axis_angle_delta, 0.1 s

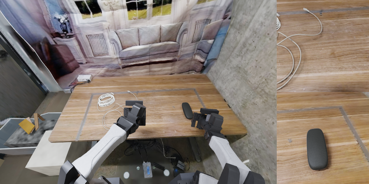R 339 -359 112, 86 -14 -50, -16 -99 -1, 74. L 327 71 194, 75 -6 -65, -9 -100 0, 74. Camera -60 62 841, 70 -2 -71, -5 -100 -2

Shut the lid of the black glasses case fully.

right position: 0.1 0.4 0.5; rotation: -0.22 -0.20 0.95 1.6; gripper: 7.4
left position: 0.0 0.0 0.0; gripper: 7.3
